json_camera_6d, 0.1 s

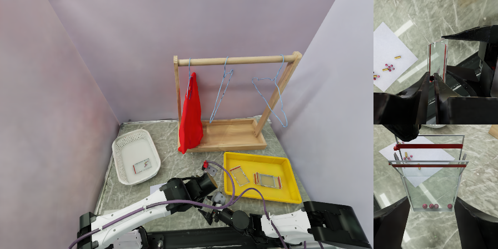R 80 368 716, -80 -28 53, 57 -64 52, 66. L 47 303 650, 32 23 92, 83 40 -39, 6. Camera 893, -3 -66 -75
{"right": {"position": [0.080, 0.368, 0.716], "rotation": [-0.194, -0.718, -0.668, 0.571, -0.637, 0.519], "gripper": 0.066}, "left": {"position": [0.047, 0.303, 0.650], "rotation": [0.455, -0.888, 0.067, 0.833, 0.397, -0.386], "gripper": 0.006}}

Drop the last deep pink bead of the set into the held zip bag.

{"right": {"position": [0.080, 0.368, 0.716], "rotation": [-0.193, -0.718, -0.668, 0.570, -0.637, 0.519], "gripper": 0.054}, "left": {"position": [0.059, 0.290, 0.650], "rotation": [0.450, -0.893, 0.008, 0.824, 0.412, -0.389], "gripper": 0.000}}
